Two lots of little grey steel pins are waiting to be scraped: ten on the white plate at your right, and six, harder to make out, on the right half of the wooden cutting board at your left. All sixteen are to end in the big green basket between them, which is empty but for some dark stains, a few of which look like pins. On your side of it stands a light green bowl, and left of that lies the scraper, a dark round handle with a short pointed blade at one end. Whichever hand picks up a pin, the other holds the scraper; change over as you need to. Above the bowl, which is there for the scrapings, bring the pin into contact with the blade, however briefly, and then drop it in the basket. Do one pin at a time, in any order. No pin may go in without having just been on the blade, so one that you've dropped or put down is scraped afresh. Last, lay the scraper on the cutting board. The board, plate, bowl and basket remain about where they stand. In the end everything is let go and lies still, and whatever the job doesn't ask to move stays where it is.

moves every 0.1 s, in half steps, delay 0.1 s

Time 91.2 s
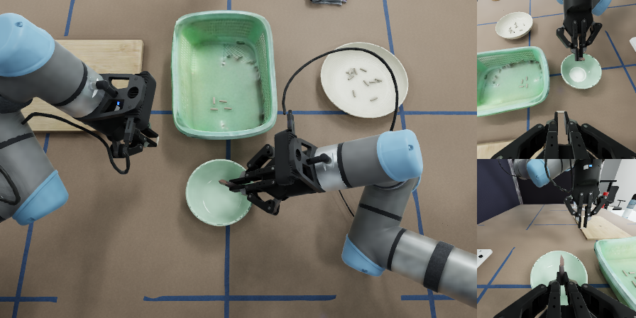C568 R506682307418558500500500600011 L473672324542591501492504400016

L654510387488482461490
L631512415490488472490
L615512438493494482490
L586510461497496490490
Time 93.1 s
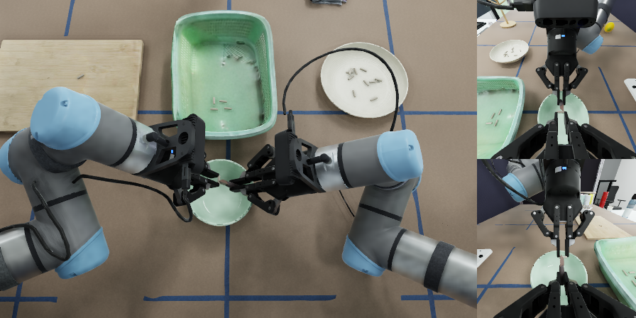C568 R506683307419558500500500600011 L497675309557582500500500400016

L483474585501500510490
L485466621501500514490
L488474651501500522490
L491484671500500528490
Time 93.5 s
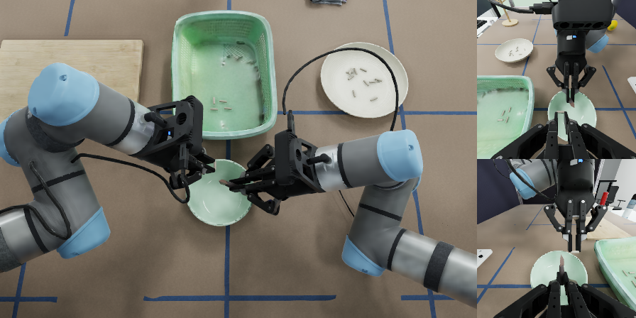C568 R506682307418558500500500600011 L495672318554584500500500400016

L491516671500500536490
L489544667500500542490
L488568647501500546490
L485586627499500546490
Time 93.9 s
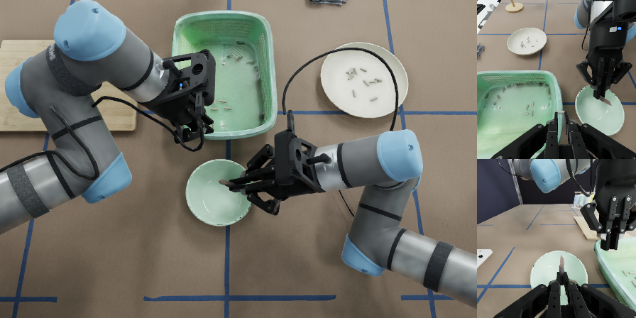C568 R505682307418558500500500600011 L493675340540592500500500400016

L487580599500500540490
L488568575500500534490
L493546546499500522490
L498528528501500514490
